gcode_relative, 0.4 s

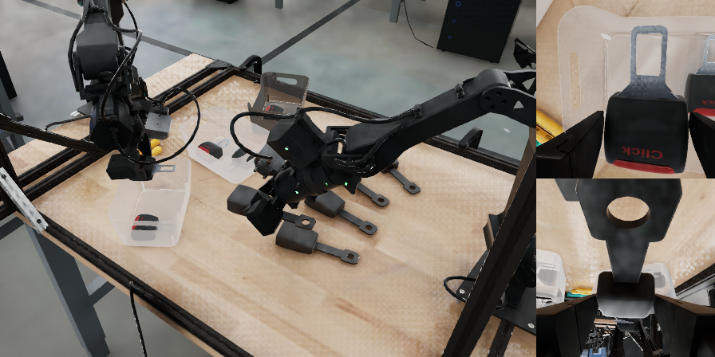R -149 -46 120, -9 73 -68, -99 -16 -5, 50. L -197 188 128, 22 -2 -98, -82 -55 -17, 51. Camera -647 -421 705, 62 44 -65, 58 -82 0

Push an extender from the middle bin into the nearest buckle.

T1 G91 G1 X2.4 Y0.4 Z4.9 A-0.2 B-0.1 C-1.3 S7.8
T2 G91 G1 X0.0 Y0.0 Z0.0 A-0.2 B0.1 C-0.1 S10.7
